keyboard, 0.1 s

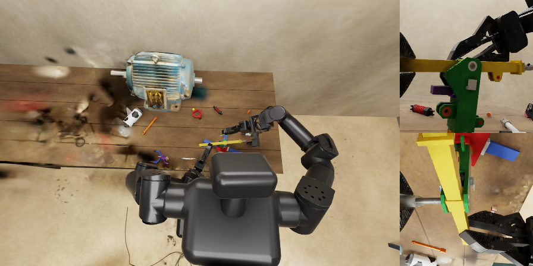R 157 1029 312, -80 60 -4, -60 -80 -4, 14. L 65 1045 229, 44 -6 90, 12 99 1, 16. Camera 1179, 0 96 29, 100 0 0

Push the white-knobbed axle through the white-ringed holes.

R> s3 x14 L> x16
